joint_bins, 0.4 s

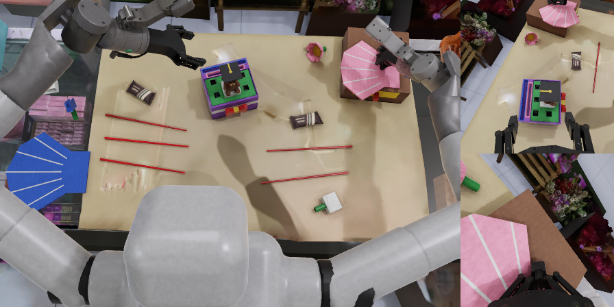R joints 96 65 -110 -70 46 19 27, 620 -443 79, 70 12 -71, 61 -62 49, 0. L joints -129 45 115 -91 -96 43 -33, 486 48 281, 29 -67 -69, -91 -40 0, 65. Camera 2 -45 1040, 31 1 -95, 2 -100 -1

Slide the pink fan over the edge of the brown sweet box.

131 139 128 105 127 138 120 0 128 128 128 128 128 128 128 231
